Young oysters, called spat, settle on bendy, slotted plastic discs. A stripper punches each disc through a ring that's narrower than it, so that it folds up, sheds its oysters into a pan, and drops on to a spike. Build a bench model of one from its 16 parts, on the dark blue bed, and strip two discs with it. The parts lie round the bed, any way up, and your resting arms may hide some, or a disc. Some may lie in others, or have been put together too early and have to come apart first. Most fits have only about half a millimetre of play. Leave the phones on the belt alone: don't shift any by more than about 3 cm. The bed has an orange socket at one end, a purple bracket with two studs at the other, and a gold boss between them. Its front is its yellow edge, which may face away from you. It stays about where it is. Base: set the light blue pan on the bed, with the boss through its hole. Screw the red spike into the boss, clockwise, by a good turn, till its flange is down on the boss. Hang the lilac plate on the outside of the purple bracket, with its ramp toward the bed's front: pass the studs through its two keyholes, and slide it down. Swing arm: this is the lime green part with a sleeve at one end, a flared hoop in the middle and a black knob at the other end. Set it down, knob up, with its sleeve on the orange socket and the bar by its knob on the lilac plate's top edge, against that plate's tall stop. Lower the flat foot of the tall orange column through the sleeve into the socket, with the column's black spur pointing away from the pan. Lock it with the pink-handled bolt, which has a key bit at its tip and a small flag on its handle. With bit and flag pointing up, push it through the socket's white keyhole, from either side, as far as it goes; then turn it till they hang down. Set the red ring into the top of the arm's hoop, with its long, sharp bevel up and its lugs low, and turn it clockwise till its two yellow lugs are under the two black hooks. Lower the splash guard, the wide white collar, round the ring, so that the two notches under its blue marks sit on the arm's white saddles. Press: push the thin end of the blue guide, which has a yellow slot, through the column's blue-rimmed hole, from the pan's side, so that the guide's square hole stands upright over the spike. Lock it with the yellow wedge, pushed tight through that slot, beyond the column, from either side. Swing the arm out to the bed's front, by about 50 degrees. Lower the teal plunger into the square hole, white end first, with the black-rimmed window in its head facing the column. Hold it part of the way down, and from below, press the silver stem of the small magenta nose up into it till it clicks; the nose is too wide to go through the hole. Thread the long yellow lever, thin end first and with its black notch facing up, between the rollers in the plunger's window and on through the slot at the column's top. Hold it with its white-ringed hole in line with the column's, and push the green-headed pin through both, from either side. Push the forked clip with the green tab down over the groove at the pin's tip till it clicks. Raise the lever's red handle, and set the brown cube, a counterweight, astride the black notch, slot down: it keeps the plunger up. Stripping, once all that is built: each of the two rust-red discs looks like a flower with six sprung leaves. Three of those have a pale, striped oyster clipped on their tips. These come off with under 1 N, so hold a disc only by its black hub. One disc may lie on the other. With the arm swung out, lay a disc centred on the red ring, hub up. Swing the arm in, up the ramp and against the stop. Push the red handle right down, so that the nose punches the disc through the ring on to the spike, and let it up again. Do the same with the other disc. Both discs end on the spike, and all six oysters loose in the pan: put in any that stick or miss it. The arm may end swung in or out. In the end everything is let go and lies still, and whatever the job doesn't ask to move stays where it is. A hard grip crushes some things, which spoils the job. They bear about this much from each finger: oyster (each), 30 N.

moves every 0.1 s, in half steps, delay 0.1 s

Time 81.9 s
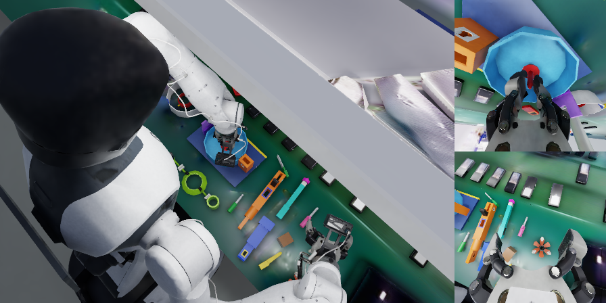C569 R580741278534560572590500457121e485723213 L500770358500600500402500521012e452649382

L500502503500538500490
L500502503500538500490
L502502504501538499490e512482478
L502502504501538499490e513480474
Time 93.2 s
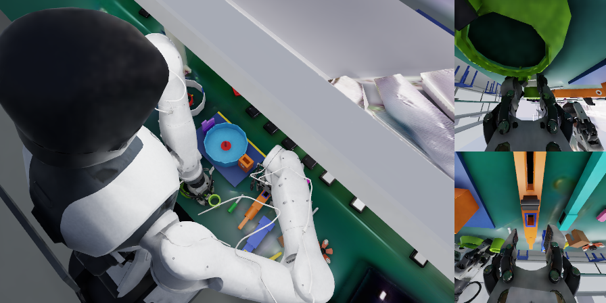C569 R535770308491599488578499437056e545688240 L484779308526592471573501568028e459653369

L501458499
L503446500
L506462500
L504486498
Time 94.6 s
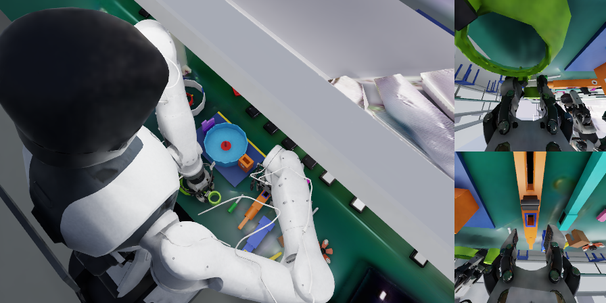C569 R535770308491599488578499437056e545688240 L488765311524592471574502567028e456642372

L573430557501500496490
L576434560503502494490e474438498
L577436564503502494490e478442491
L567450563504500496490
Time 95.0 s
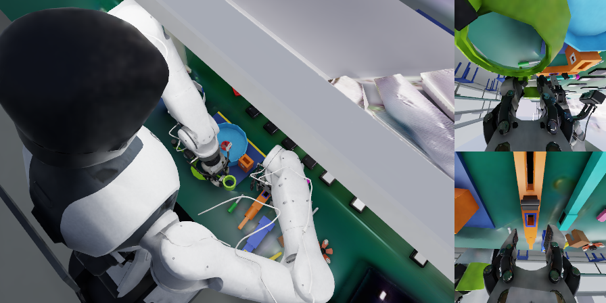C569 R535770308491599488578499437056e545688240 L501752322525592470575501566028e451631375

L558460557504500496490
L550468549
L551474553503502497490
L553478558504502496490e501490487
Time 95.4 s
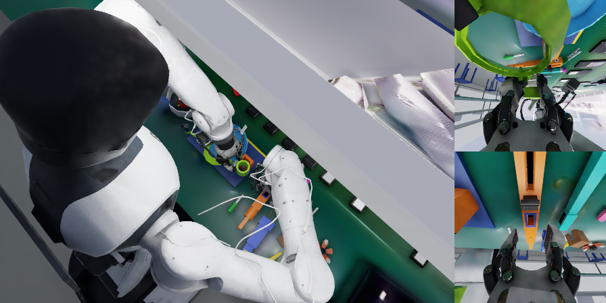C569 R535770308491599488578499437056e545688240 L511745332526592471576499565028e449627374

L553482558503502494490e504492484
L542508558504504496490
L530532558504504496490
L517542549501504499490
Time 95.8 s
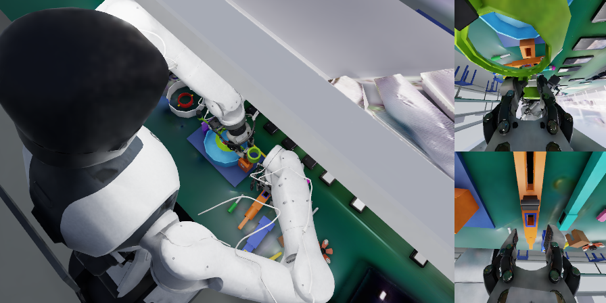C569 R535770308491599488578499437056e545688240 L519746343528592472578495562028e450628373

L509526528e514514491
L495524506501500499490e513504480
L486528498503504497490
L480530498
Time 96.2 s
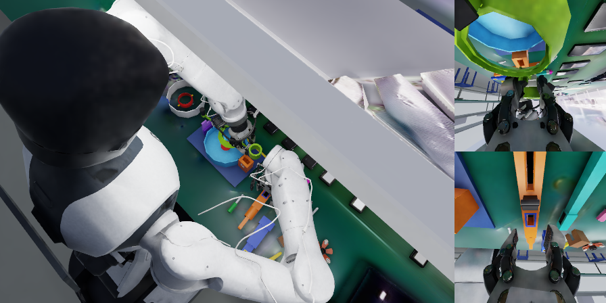C569 R535770308491599488578499437056e545688240 L519751345529592472579494561028e452631373

L483524498
L487520496e509502484
L491516497501502499490e509500481
L492514500
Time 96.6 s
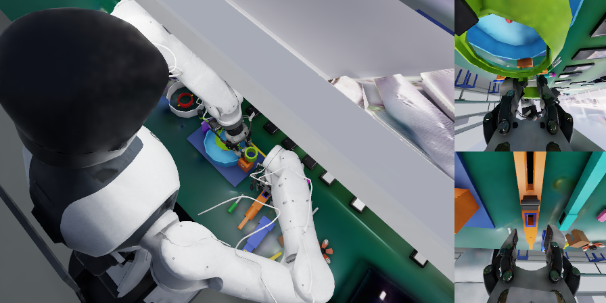C569 R535770308491599488578499437056e545688240 L517755344529591471580494560028e453632372

L492512500
L492514500
L490516499
L489516498
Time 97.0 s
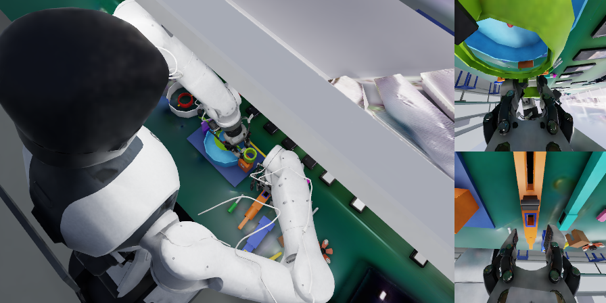C569 R535770308491599488578499437056e545688240 L516756344530591472580493560028e453632371

L489514500
L489512500
L492510500e505500491
L492508500e504500490
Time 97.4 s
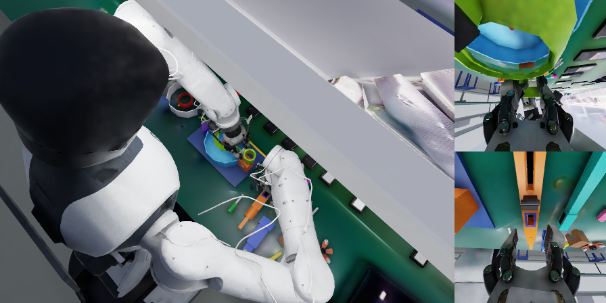C569 R535770308491599488578499437056e545688240 L516757344530591472580492560028e454633371

L492508500
L493506502
L494506500
L494506500
L494506500
L494506500
L494504500
L494504500
L494506500
L494504500
L497504500
L497504500
L497504500
L497504500
L497504500
L496508499497504500490
L494514497494506500490
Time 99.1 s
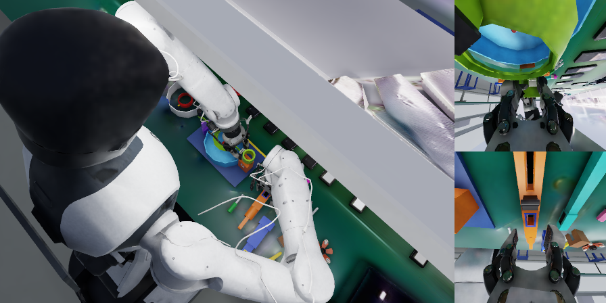C569 R535770308491599488578499437056e545688240 L515757344529591471581493559028e454633370

L494516500494504500490
L496518502496504499490
L496512502
L496514502496504499490
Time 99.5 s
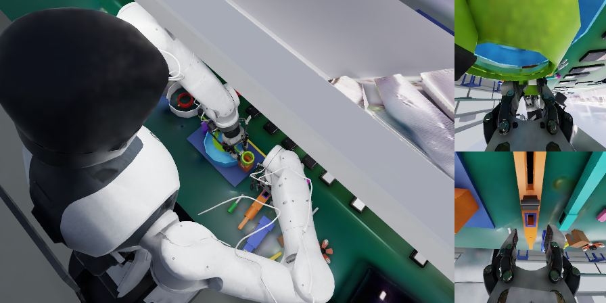C569 R535770308491599488578499437056e545688240 L515759343528590467582495556027e454635371

L494520500494504500490e510514493
L493522502e512514487
L493522502
L493522502
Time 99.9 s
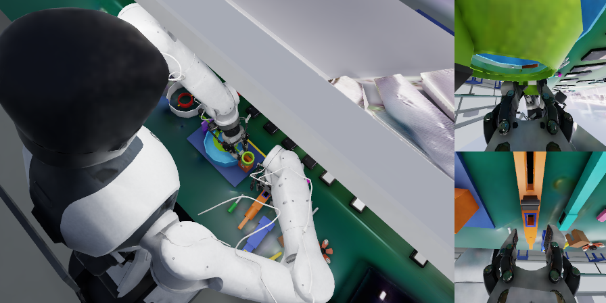C569 R535770308491599488578499437056e545688240 L515759343529588463583496556027e455635370

L493522502
L493522502
L493522502
L493522502
L493522502
L493522502
L493522502
L493522502
L493522502
L493522502
L493522502
L492518500486504498490
L489514498473506494490
L500500500500500500490
L500500500500500500490
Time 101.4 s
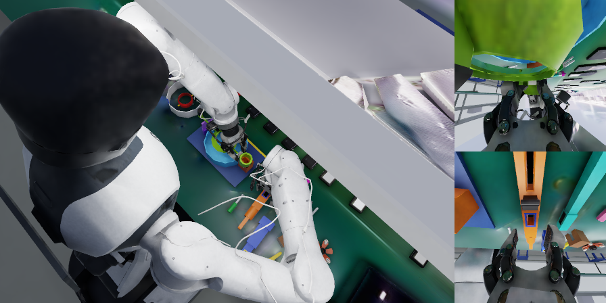C569 R535770308491599488578499437056e545688240 L513758341526588461584499554027e454635371

L499498504
L504494498
L506496500
L506496500
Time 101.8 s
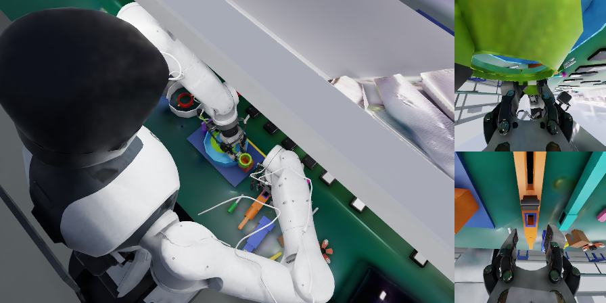C569 R535770308491599488578499437056e545688240 L512758341525588460585500553027e454635371

L509498503497500497490
L511500505494500495490
L510504510493500496490
L513508512494498495490
L515514514496498493490e508518494
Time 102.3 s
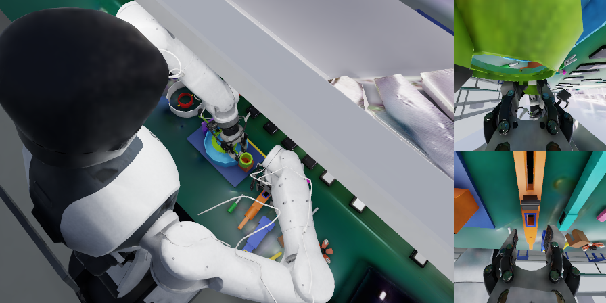C569 R535770308491599488578499437056e545688240 L513756341527585455585502553027e454635372

L516520515496498493490e514522491
L515528516
L516534518498500496490
L520536519497500494490
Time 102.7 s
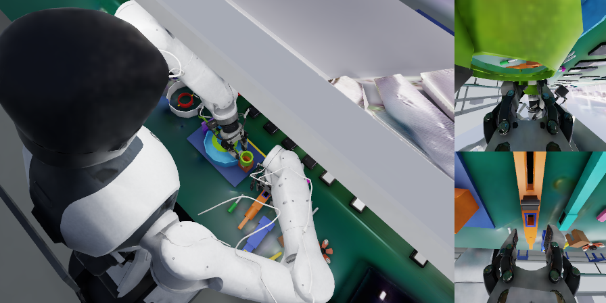C569 R535770308491599488578499437056e545688240 L513754341528583452585502553027e454634371

L522540521
L519542518e518540492
L500500500500500500490
L500500500500500500490
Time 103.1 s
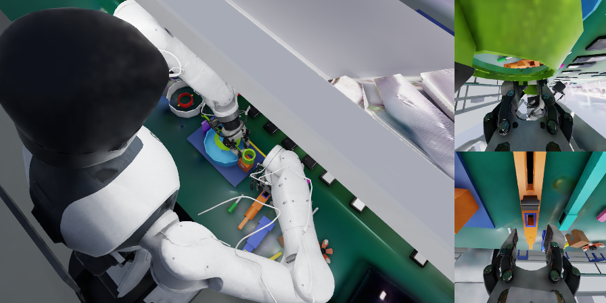C569 R535770308491599488578499437056e545688240 L512754341528582451584504554027e454633371

L530486509501502490490
L516514512
hold
L504498501
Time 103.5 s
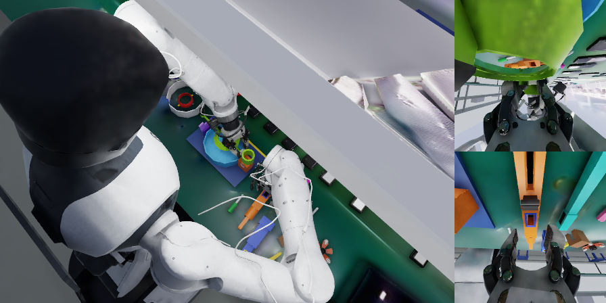C569 R535770308491599488578499437056e545688240 L515752342531581451585501553027e454633370

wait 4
L501486501
L501472501
L482464481
L462464462
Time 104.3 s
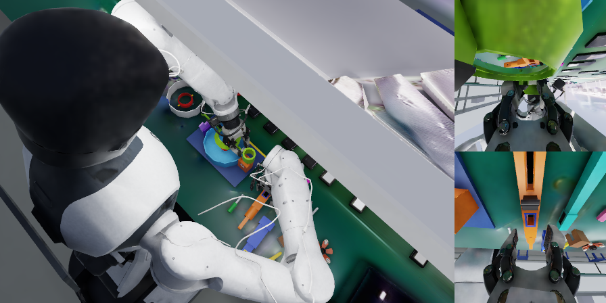C569 R535770308491599488578499437056e545688240 L515748341531581451584499554027e453629369

L452464452500500503490
L468474470
L468494467
L458508458
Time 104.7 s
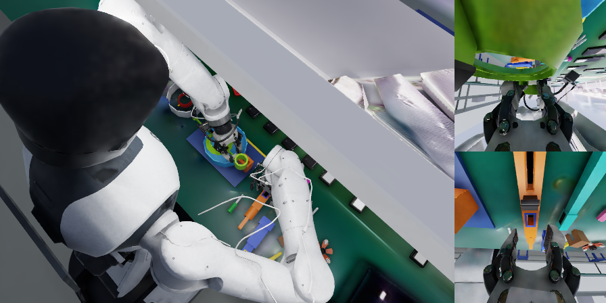C569 R535770308491599488578499437056e545688240 L508744334531582452584499554027e450622366

L443512444
L460508460
L465520464
L463534463
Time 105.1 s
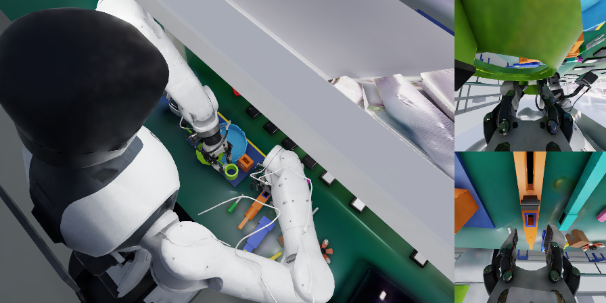C569 R535770308491599488578499437056e545688240 L500746326532582452584499554027e451622364

L450544454499502504490e516532509
L465532467e509526517
L472538471
L475554474
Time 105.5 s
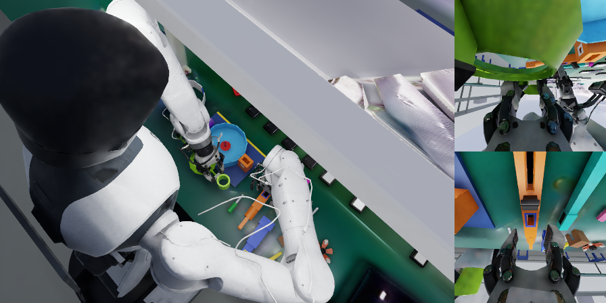C569 R535770308491599488578499437056e545688240 L493754319531582452585500553027e454627365

L468562470
L475546480
L483540486e510540512
L490540490e508542515
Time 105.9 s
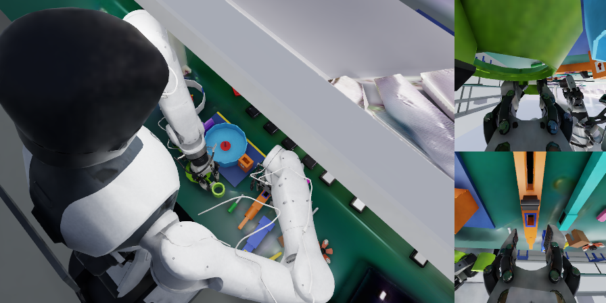C569 R535770308491599488578499437056e545688240 L489764315530582451585500553027e457636365

L491536492
L491530495
L491524495
L494520495
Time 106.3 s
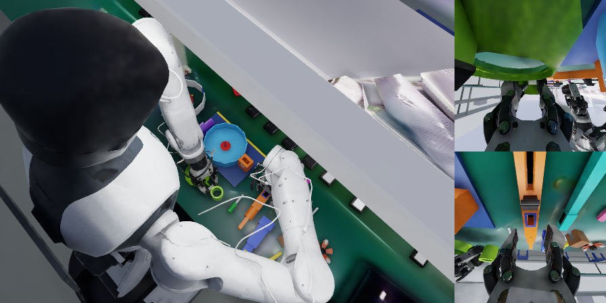C569 R535770308491599488578499437056e545688240 L487770313530582451585501553027e459642366

L496516496
L496514499
L496512499
L497512497e499514510
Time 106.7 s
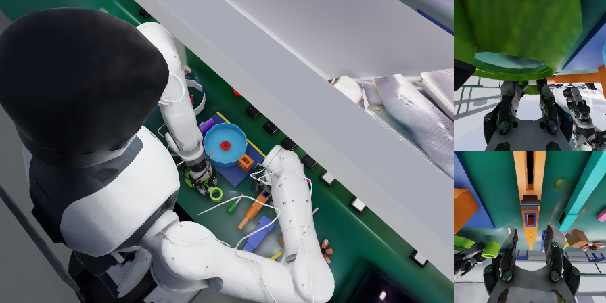C569 R535770308491599488578499437056e545688240 L487773313530582451585501553027e460645366

L497512497e499514510
L497508497500500503490
L499504499
hold
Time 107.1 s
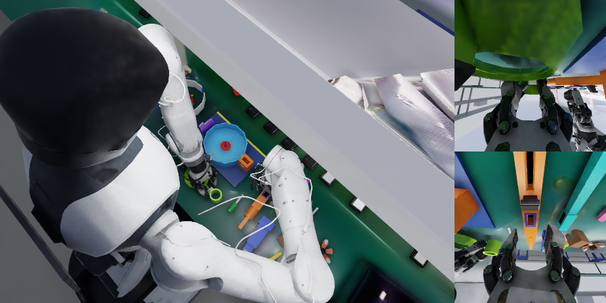C569 R535770308491599488578499437056e545688240 L486774313529582451585501553027e460647366

hold
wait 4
L499506499
L499510499
L497512500
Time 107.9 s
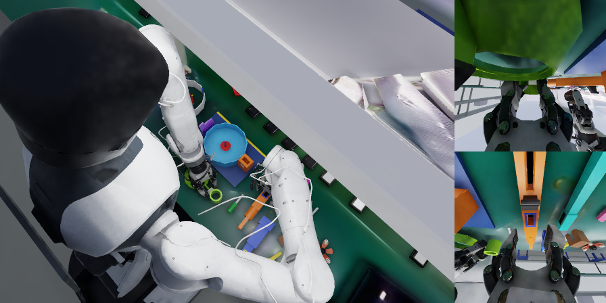C569 R535770308491599488578499437056e545688240 L486775312528583451585502553027e460647366

L499512501
L499512501500500497490
L499512501
L499508501
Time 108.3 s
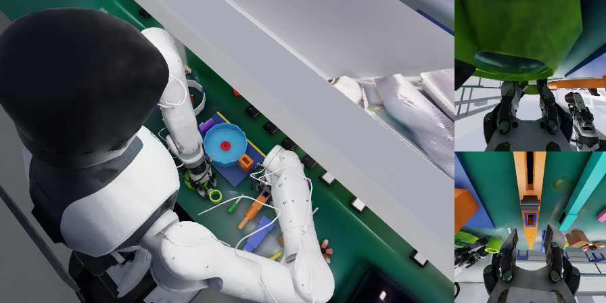C569 R535770308491599488578499437056e545688240 L486777312529582451585501553027e460649366

hold
hold
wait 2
L500500500500502500516
L500500500500502500516
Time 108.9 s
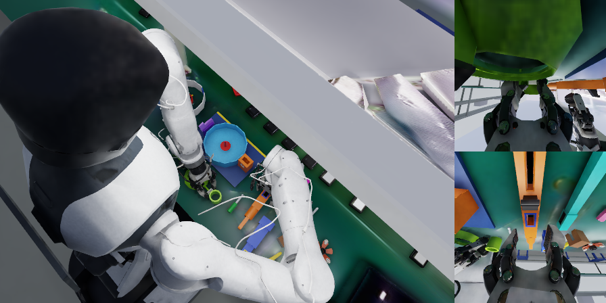C569 R535770308491599488578499437056e545688240 L486778312529582451585501552028e460650366

L500500500500500500513
hold
hold
hold
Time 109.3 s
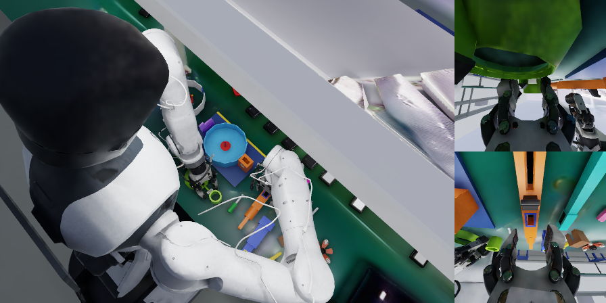C569 R535770308491599488578499437056e545688240 L486778312529582451585501552041e460648366

hold
L500476500
L500452500
L501440501
L500438500
L500456508496484504500
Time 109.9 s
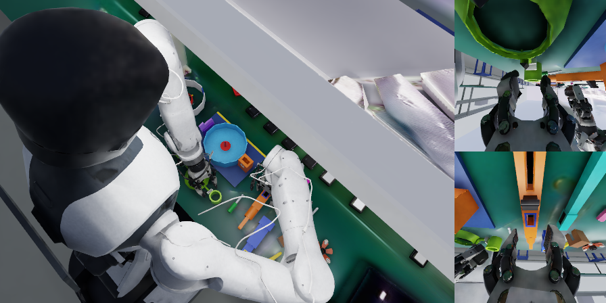C569 R535770308491599488578499437056e545688240 L486767312529582451585501552041e458642368

L499474516492470506500
L496484519490466507500
L495486517489464509500
L496486519489464509500
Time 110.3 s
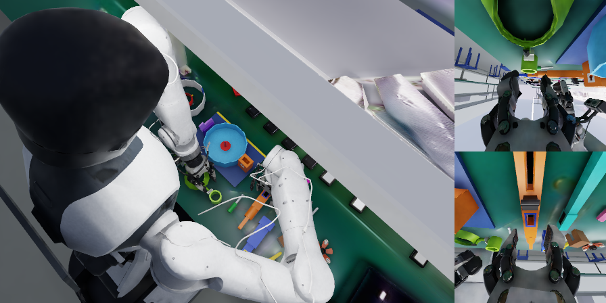C569 R535770308491599488578499437056e545688240 L486763317536581454570509571041e454638374

L495486520489464509500
L495488520492464509500
L494488521492464509500
L495488520492464509500
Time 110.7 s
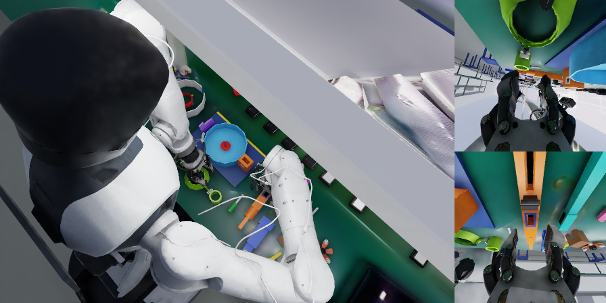C569 R535770308491599488578499437056e545688240 L485761322543581460547518586041e449639382

L495490523492464509500
L495490523492464509500
L495490523493464510500
L495490520489464509500
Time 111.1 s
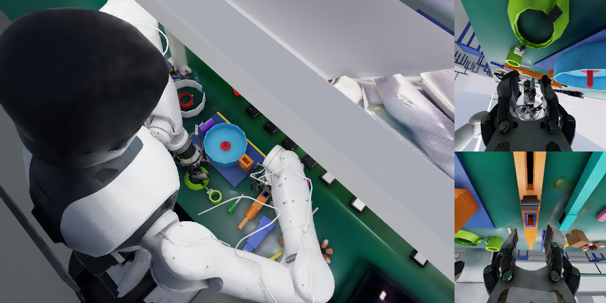C569 R535770308491599488578499437056e545688240 L484759327546583469521524595041e444640388

L496490519486464506500
L496492521488464507500e475508526
L496492521488466507500e477506522
L496490521486466506500
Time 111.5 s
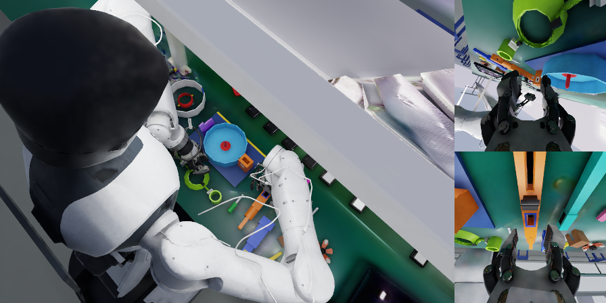C569 R535770308491599488578499437056e545688240 L483758332549583474494533594041e438642394

L495492520486464506500
L495492520486464506500
L495494520486466506500
L496494521488466507500
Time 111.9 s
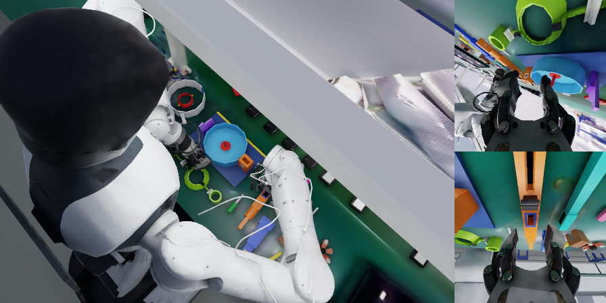C569 R535770308491599488578499437056e545688240 L482756337552583479469541586041e432644400

L496494521486464509500e474506516
L498492523486464506500
L498492523486466506500
L498492523488466507500
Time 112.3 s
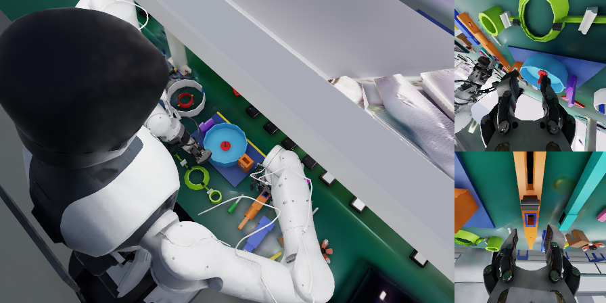C569 R535770308491599488578499437056e545688240 L481755343551585485445545570041e426646403

L499492524488464507500
L497492524489464509500
L497492527492464509500
L498492526489466506500
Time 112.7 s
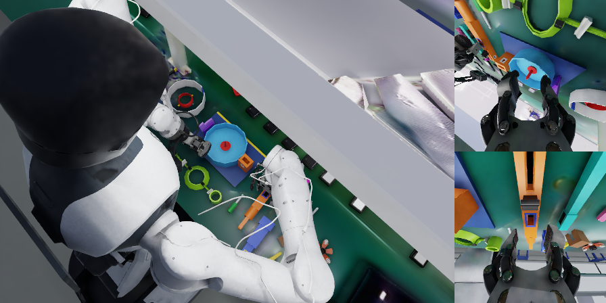C569 R535770308491599488578499437056e545688240 L480754348548587492426545549041e420648406

L498494523486466506500
L497494524485464508500e476500508
L501494525485464505500e478498506
L502492530486466503500
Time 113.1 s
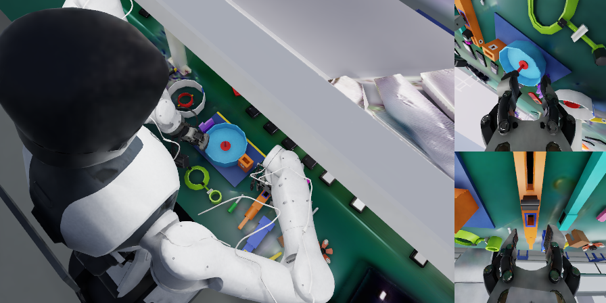C569 R535770308491599488578499437056e545688240 L479753353545589494414544524041e415649408

L500494530487466505500
L501494528486464506500
L499494527486464506500
L500494530487464505500
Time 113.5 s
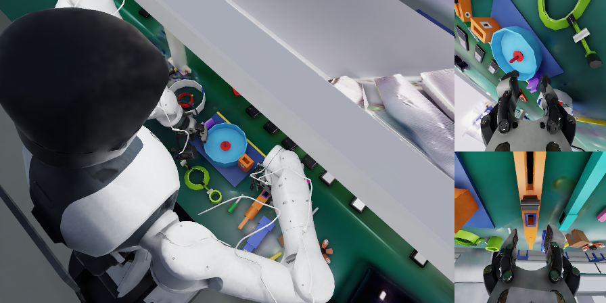C569 R535770308491599488578499437056e545688240 L478753358541591496409541497041e410650410

L500496530488464507500
L500496530488464507500
L501494531486464506500
L498494531486464506500
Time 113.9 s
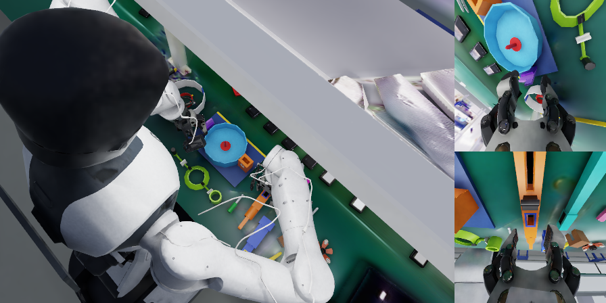C569 R535770308491599488578499437056e545688240 L476752364536593497411533469041e405650411

L501494531486466506500
L503498520492480503500
L503498517492482500500
L499498516489478500500
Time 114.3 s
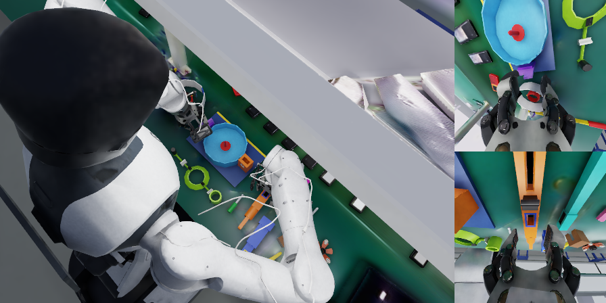C569 R535770308491599488578499437056e545688240 L476751368533594496417527451041e401651412

L501498520490478502500
L500498511494488500500e494494500
L502498510494490500500
L499500513493486502500
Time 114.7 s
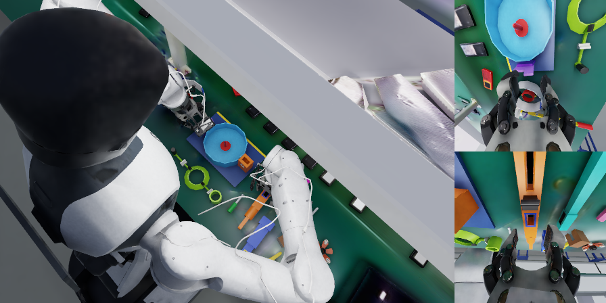C569 R535770308491599488578499437056e545688240 L476751370532594493423522441041e398651412

L501500517493484502500
L500498514493484502500
L502498513494486500500
L503498508497492500500
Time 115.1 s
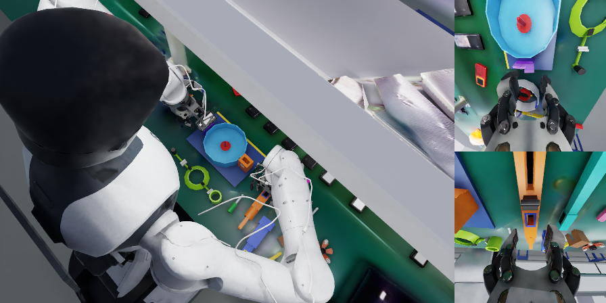C569 R535770308491599488578499437056e545688240 L475751373532595492429518432041e397651412

L502500504
hold
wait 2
L506516500
L510526498
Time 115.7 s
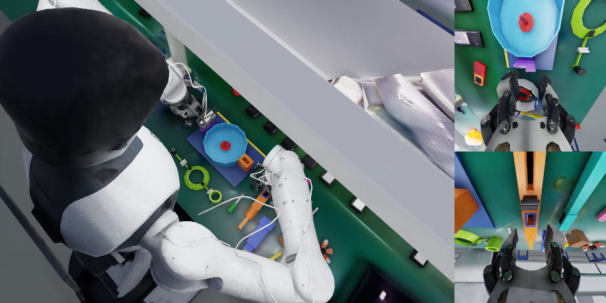C569 R535770308491599488578499437056e545688240 L476752373532594492430518431041e397652412

L508528494
L507524496
L506520497
L504516498
